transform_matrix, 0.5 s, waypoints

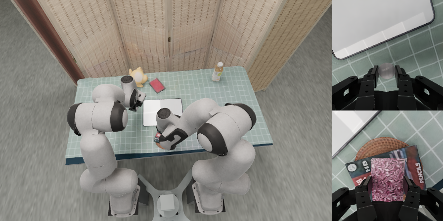R 312 -4 56, 0 0 -100, -65 -76 0, 50. L 533 202 62, 0 1 -100, -93 36 0, 27. Camera -139 -21 1235, 48 1 -88, -3 -100 -2
right matrix: 0.762 -0.647 0.002 0.312 -0.647 -0.762 0.001 -0.004 0.001 -0.002 -1.000 0.056; gripper: 0.050
left matrix: -0.360 -0.933 -0.002 0.533 -0.933 0.360 0.006 0.202 -0.005 0.004 -1.000 0.062; gripper: 0.027

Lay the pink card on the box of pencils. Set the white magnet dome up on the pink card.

right matrix: 0.761 -0.648 0.001 0.314 -0.648 -0.761 0.005 -0.006 -0.002 -0.005 -1.000 0.042; gripper: 0.035
left matrix: -0.359 -0.933 -0.001 0.533 -0.933 0.359 0.008 0.202 -0.007 0.004 -1.000 0.062; gripper: 0.012
